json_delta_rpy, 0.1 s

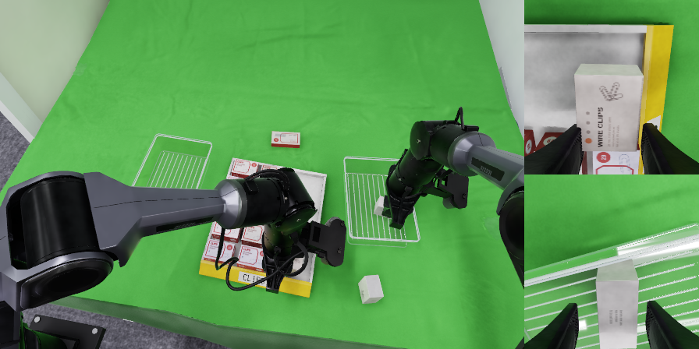R 372 -252 43, 2 -1 -100, -98 19 -3, 45. L 224 -40 60, 1 -1 -100, -100 6 -1, 37. Camera 12 -38 689, 51 8 -85, 15 -99 0

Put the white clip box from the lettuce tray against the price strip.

{"right": {"position": {"x": 0.0, "y": 0.1, "z": -3.0}, "grip": 0.44}, "left": {"position": {"x": -0.1, "y": 0.5, "z": -2.3}, "grip": 0.28}}
